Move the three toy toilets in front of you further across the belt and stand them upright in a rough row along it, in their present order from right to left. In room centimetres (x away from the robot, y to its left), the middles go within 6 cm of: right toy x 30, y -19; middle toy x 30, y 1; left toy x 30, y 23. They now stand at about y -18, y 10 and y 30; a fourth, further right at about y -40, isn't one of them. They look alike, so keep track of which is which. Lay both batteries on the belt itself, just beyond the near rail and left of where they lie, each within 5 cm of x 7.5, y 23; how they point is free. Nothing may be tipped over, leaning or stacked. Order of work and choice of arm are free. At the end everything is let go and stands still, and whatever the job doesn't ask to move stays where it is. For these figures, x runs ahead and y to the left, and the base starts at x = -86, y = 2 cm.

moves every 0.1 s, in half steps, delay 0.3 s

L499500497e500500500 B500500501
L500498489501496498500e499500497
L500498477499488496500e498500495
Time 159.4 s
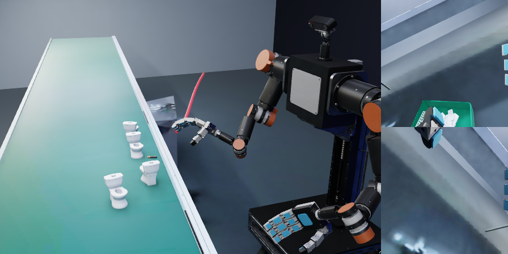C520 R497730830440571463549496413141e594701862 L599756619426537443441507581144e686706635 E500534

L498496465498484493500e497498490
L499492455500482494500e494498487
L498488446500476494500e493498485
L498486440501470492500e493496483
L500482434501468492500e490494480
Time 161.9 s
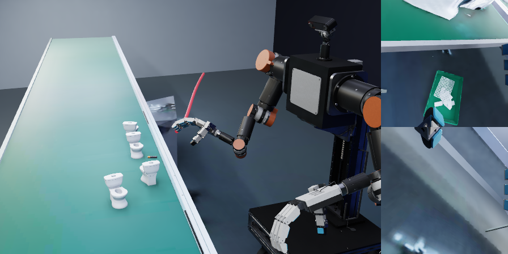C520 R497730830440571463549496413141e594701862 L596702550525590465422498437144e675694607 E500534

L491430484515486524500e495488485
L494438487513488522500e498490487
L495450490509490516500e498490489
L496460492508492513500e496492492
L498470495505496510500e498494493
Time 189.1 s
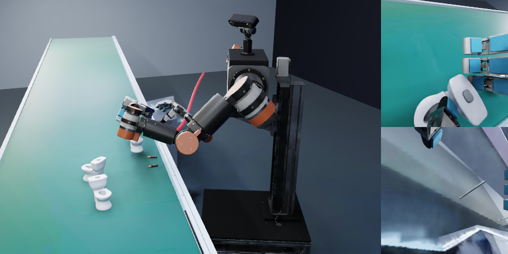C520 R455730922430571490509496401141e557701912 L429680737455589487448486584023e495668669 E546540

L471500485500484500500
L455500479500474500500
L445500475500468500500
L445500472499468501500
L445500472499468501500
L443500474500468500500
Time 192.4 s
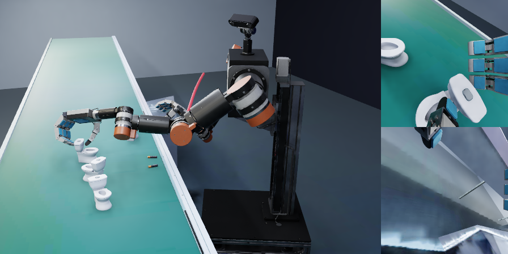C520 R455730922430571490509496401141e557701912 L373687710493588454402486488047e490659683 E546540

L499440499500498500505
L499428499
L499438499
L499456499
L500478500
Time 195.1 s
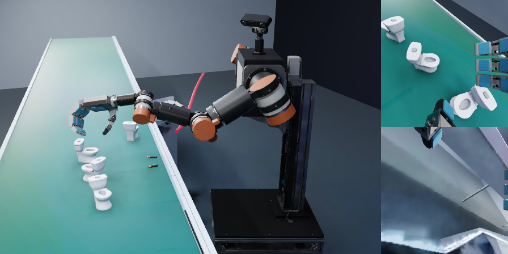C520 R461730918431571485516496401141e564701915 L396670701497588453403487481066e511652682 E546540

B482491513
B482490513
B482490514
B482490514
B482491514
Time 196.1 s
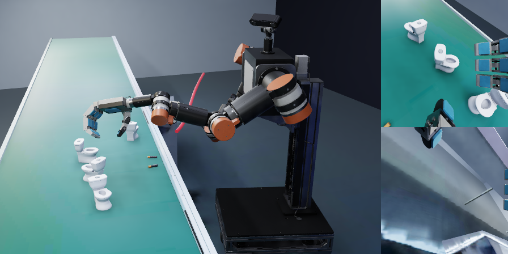C520 R466730914432571481522496403141e568701918 L413670694500588453404487476066e529652682 E546540

B482490514
B482490514
B482491513
B482491513
B481491513
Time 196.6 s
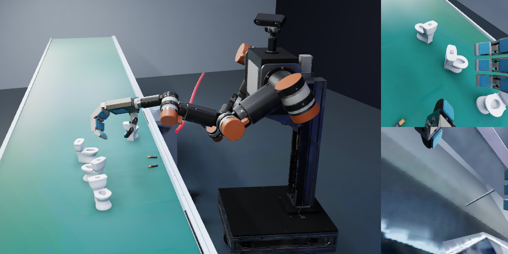C520 R468730913432571480525496403141e571701919 L422670691501588453405487473066e537652682 E546540

B486493510
B490494507
B495496504
hold
hold
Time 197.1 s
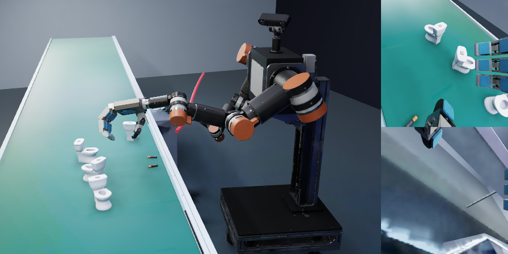C520 R471730912433571478527496404141e573701921 L430670689502588453405487470066e546653683 E546540

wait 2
L515514503507498502500
L532528508515496506500
L549546511519494508500
L558554513525492509500
L562562515528490506493
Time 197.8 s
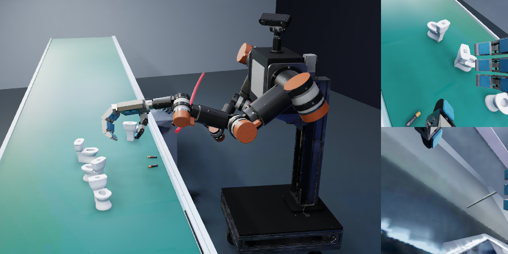C520 R471730912433571478527496404141e573701921 L433671690501591458406487468066e550658683 E546540

L564560514528490506493
L564560514526492508495
L562560515527492509500
L550560512522492506500
L536562508515494503500
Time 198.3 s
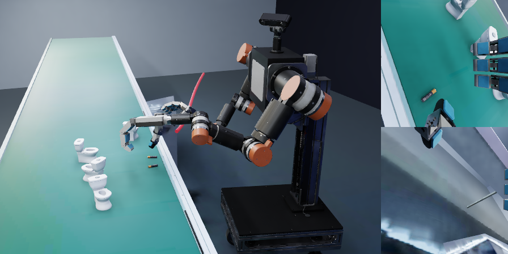C520 R471730912433571478528496404141e573701921 L449685694496598482410488457061e566683684 E546540

L519552505508498501500
L510548503
L503526500
L500508500
hold
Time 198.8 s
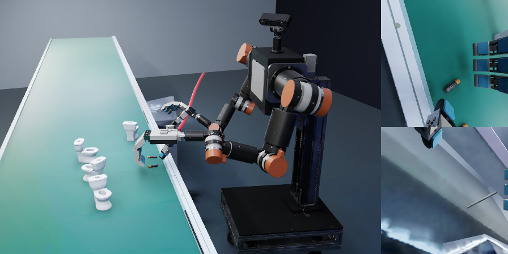C520 R471730911433571477528496404141e573701921 L459700696492600497413491451060e581696685 E546540

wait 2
L500500500500498500500
L499502498500496500500
L499504498501496502500
L499504498501496502500
L499506498500496500500
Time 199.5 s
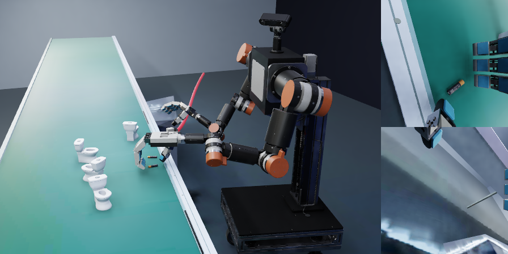C520 R471730911433571477528496404141e573701921 L460702696492600497414491451059e582696685 E546540

L498506497500494500500
L498504497
L499504498500496500500
hold
L499504498502496499500
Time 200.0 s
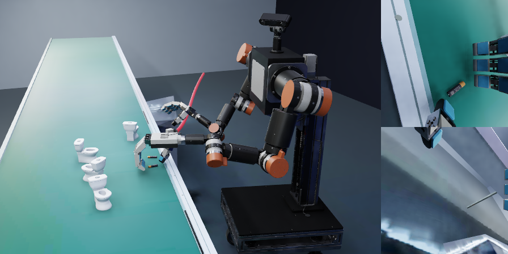C520 R471730911433571477528496404141e573701921 L459703695491600497415491447059e583697688 E546540

L498504497500494500500
L499504498
L499506498502496499500
L498506497502494499500
L498504497
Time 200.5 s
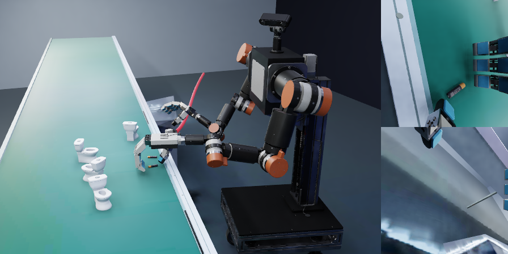C520 R471730911433571477528496404141e573701921 L459703695491600497417491445059e583697691 E546540

L499504498500494500500
L500504497500494500500
L500504500
L499504498
L500506497
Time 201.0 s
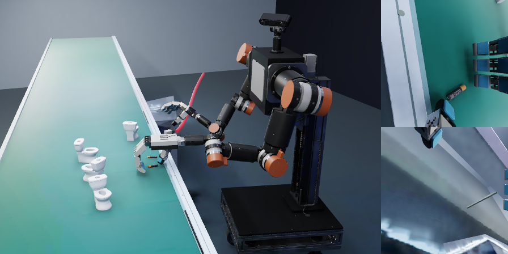C520 R471730911433571477528496404141e573701921 L458704694492600497419491441059e583697694 E546540

L502504499
L500504500
L500504500
L500504500
L500504500
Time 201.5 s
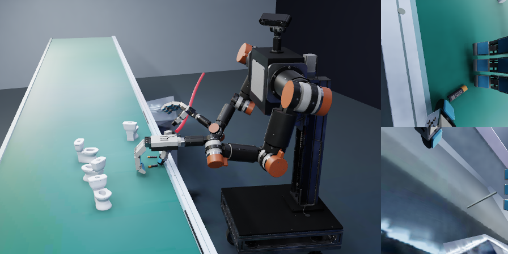C520 R471730911433571477528496404141e573701921 L458705694492600497420492441059e583697694 E546540

L500504500
L500506500
L502506499
L500500500
hold
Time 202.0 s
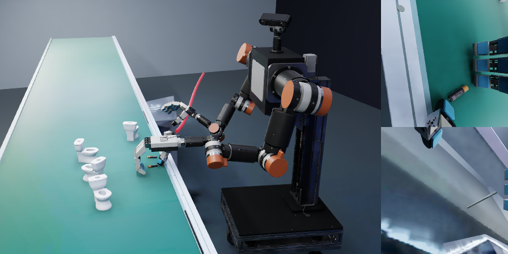C520 R471730911433571477528496404141e573701921 L458706694492600497420491441059e583697694 E546540

L502500499
hold
L500504500500500500483
L500506500500500500483
L502504499500500500489
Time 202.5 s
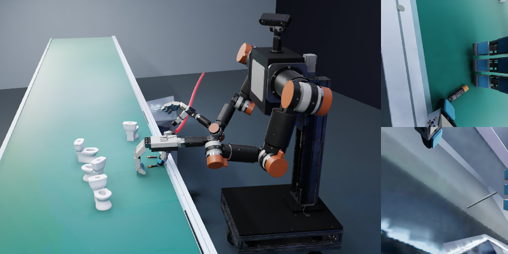C520 R471730911433571477528496404141e573701921 L458706694492600497420491441059e583697694 E546540

L500502500500500500487
hold
hold
hold
L500470500
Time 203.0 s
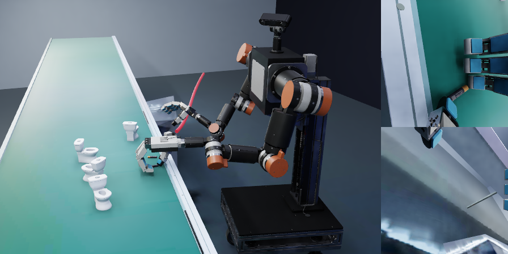C520 R471730911433571477528496404141e573701921 L458707694491600497419491441029e583697693 E546540

L500436500
L499458498
L499490498
hold
hold
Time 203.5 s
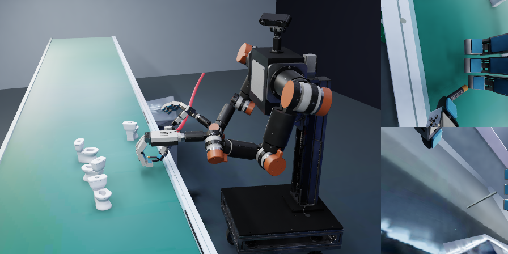C520 R471730911433571477528496404141e573701921 L458700694492600497419492442029e581696697 E546540

hold
L505500476500494500500
L508500451500490500500
L511502429500488500500
L515502411500484500500
L514502406500482500500
L514502406500484500500
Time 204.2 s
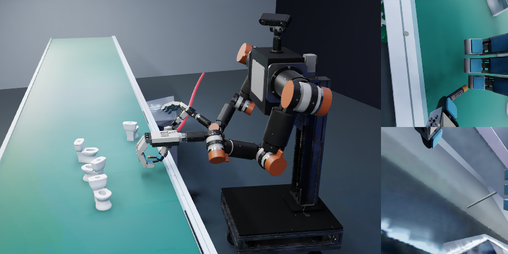C520 R471730911433571477528496404141e573701921 L459699687492600497423491437029e581696697 E546540

L514500406500484500500
L515500405500482500500
L515500405500482500500
L514500406500484500500
L512504417500486500500
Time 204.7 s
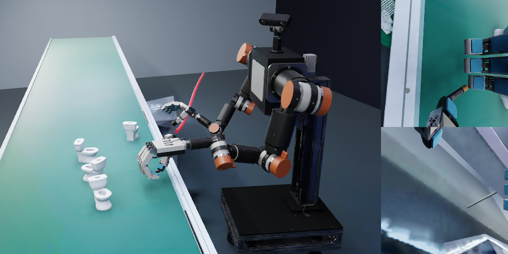C520 R471730911433571477528496404141e573701921 L463699661492600495434491426029e581697691 E546540

L511510429500486500500
L506518455500492500500
L503526480
L502530493
L502530499
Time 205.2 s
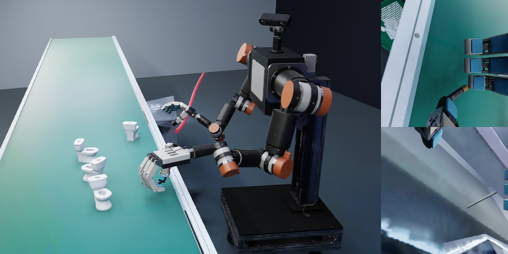C520 R471730911433571477528496404141e573701921 L466701639493600494445492417029e581697685 E546540

L500518500
L500506500
hold
hold
L498496501502498499525
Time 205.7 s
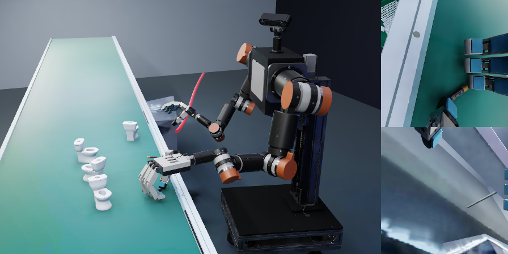C520 R471730911433571477528496404141e573701921 L467706637493600494445491417029e584698681 E546540

L497492500502498499525
L498466501500500500514
L500442503498500501506
L493458543501508502500
L489482587501518502500
L487494601500522500500
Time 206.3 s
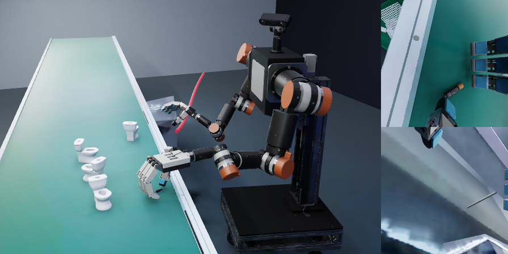C520 R471730911433571477528496404141e573701921 L467701637494600494445492417051e581697684 E546540

L486502604500522500500
L486502604501520502500
L486502604502522499500
L486502604500522500500
L486502604500520500500
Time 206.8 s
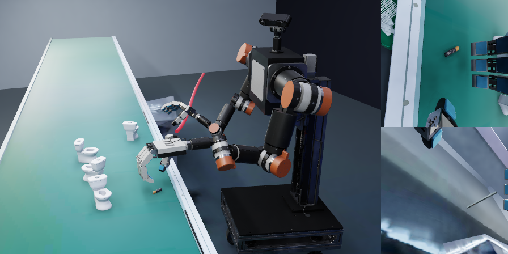C520 R471730911433571477528496404141e573701921 L464697658492600496433492426052e580696691 E546540

L488504605502522499500
L486500604501522502500
L485500602500520500500
L485502605500522500500
L486502604501522502500e489490499
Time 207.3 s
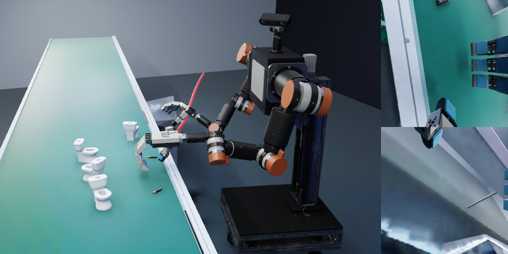C520 R471730911433571477528496404141e573701921 L460698690492600498418493443052e580696696 E546540

L488502603500520500500
L490510576500514500500
L492518549500510500500
L497512522500506500500
L501502504
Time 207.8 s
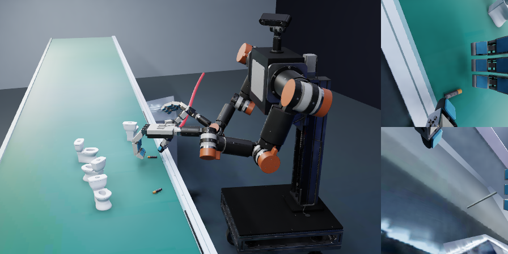C520 R471730911433571477528496404141e573701921 L456699716492600500409492459052e578693699 E546540

hold
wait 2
L495506491
L491512482
L494512482
L496512488497502500500
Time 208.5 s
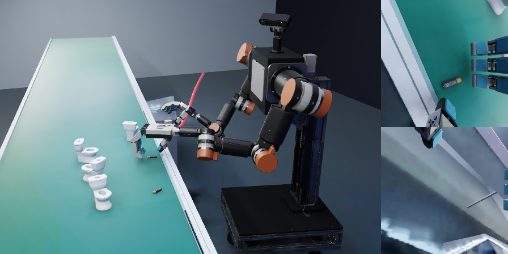C520 R471730912433571477528496404141e573701921 L455701722492600501407492463052e577693696 E546540

L498510494
L500508497
L494508499
L490506500
L490504500
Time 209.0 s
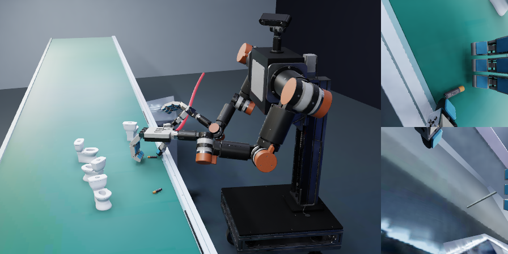C520 R471730912433571477528496404141e573701921 L454704719492600500407492464052e575692688 E546540

L490502500
L489500499
L486500498
L492500499
hold
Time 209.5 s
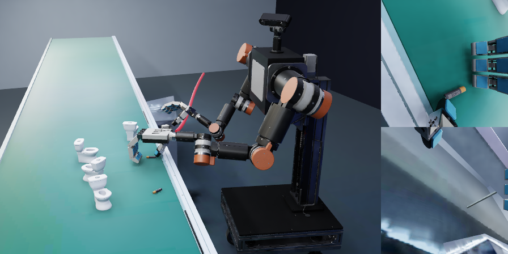C520 R471730912433571477528496404141e573701921 L451706719492600500407492464052e573689685 E546540

hold
hold
L509500498501504502500
L516500495503510500500
L509502495499506498500
L501502494
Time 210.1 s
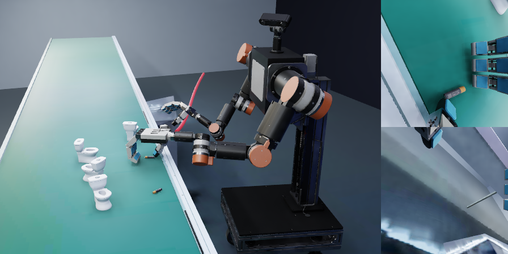C520 R471730912433571477528496404141e573701921 L450706719491600500407492465052e572687681 E546540

L500506500501500502487e495486476
L500506500500500500487e492478466
L500504493496500501486e498494494
L499500496498500501488
hold
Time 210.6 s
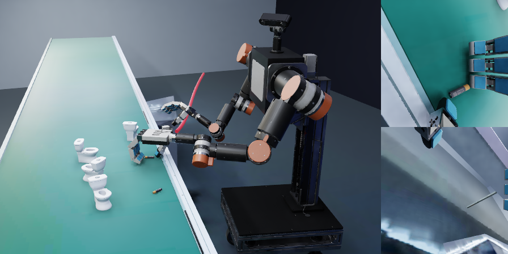C520 R471730911433571477528496404141e573701921 L452706719492600503406493467041e571683671 E546540

hold
hold
L500468500
L500436500
L500462500e507532585
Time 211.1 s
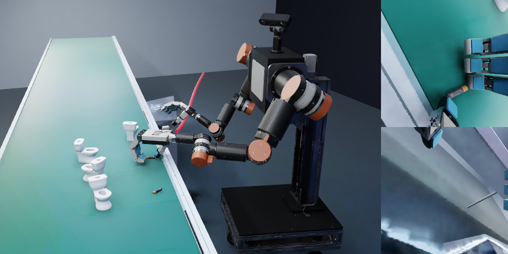C520 R471730911433571477528496404141e573701921 L452706718491600501406492468029e571683671 E546540

L499492498e507520558
L500500507506500498500
hold
hold
hold
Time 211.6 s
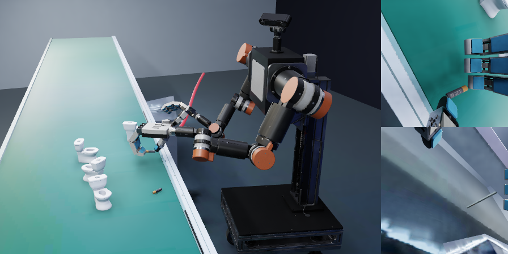C520 R471730911433571477528496404141e573701921 L452699718492600501406492468029e573689684 E546540

hold
L505500474500494500500
L510500444500488500500
L517504417500482500500
L519504397500478500500
L519504394500478500500
L519502394500478500500
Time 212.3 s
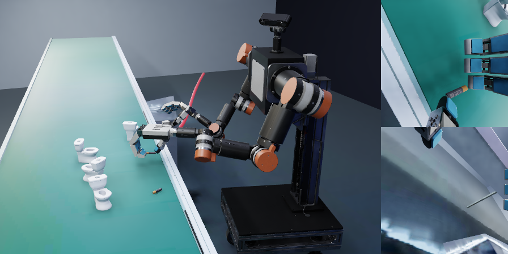C520 R471730912433571477528496404141e573701921 L453698710491600501408492462029e575691684 E546540

L519502394500478500500
L519502394500478500500
L519502394499478498500
L519502394499478498500
L519502394500478500500
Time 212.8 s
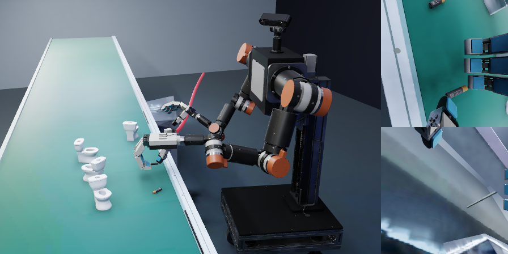C520 R471730912433571477528496404141e573701921 L459698680491600499418492443029e581696682 E546540

L519502394498478501500
L519500394498478501500
L519502394500478500500
L517504401500478500500
L516504407500480500500
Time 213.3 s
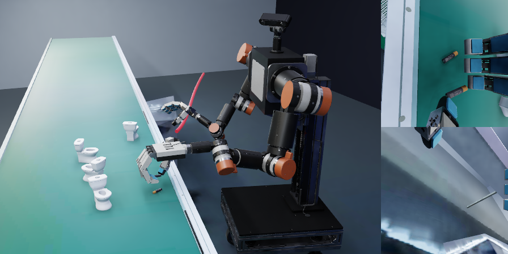C520 R471730912433571477528496404141e573701921 L464699651492600496432492427029e583697678 E546540

L511516439500488500500
L506526468500494500500
L503534488
L500534497
L500520500
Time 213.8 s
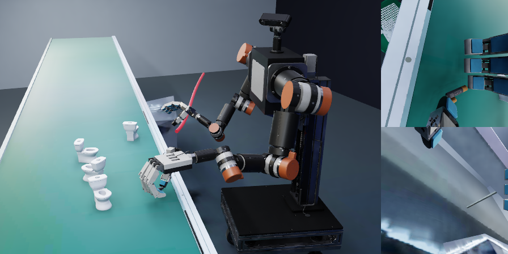C520 R471730912433571477528496404141e573701921 L468701628492600495445491417029e584696673 E546540

L500506500
L500500500
hold
hold
L502498499502500499524
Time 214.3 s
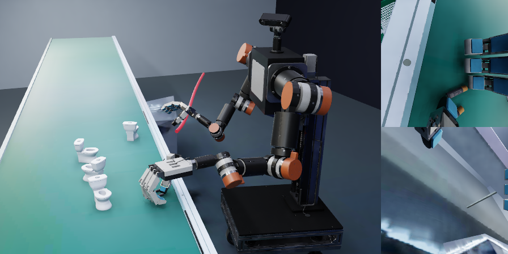C520 R471730912433571477528496404141e573701921 L468706627492600495446492417029e586697670 E546540

L502494499500502497524
L499472498500500500512
L499452498500500500505
L508436501500500500509
L518426504500498503508
L532426506501498502513
L543426507500500500511
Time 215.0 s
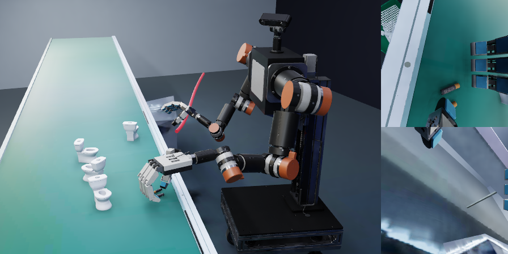C520 R471730912433571477528496404141e573701921 L469699627493600495445492417052e582695673 E546540

L534442504500500500510
L525460503500498500507
L513480500
L503498498
hold
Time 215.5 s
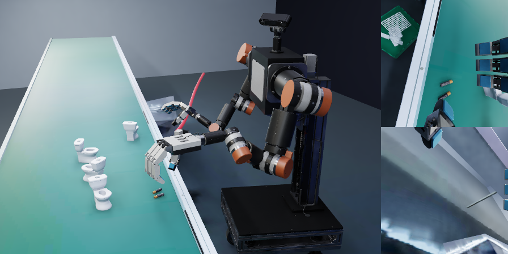C520 R471730912433571477528496404141e573701921 L477681629493600495445492417070e577694678 E546540

hold
hold
hold
hold
hold
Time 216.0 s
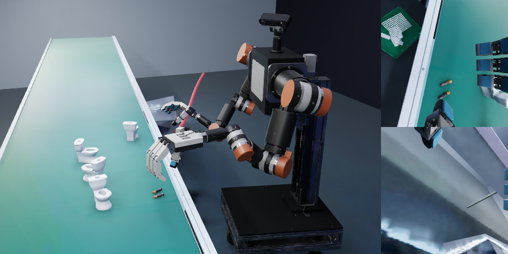C520 R471730912433571477528496404141e573701921 L478679629492600495446491416071e576693678 E546540

hold
hold
hold
hold
hold
